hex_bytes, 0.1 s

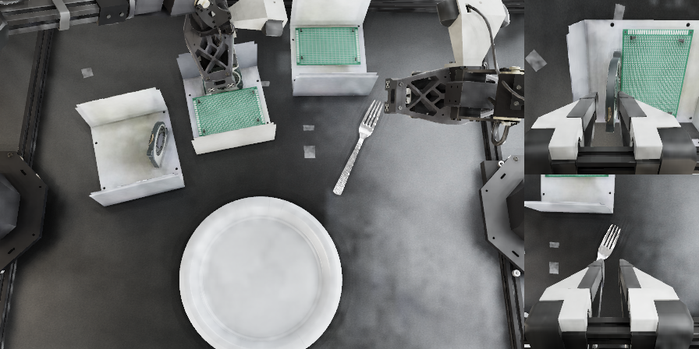R 231 635 315, -16 89 44, 99 14 8, 14. L -63 726 407, 8 100 2, 21 0 -98, 18. Camera 788, 1 96 29, 100 -1 0

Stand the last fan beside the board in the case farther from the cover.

800800800800800800CB0800800800800800800BB5
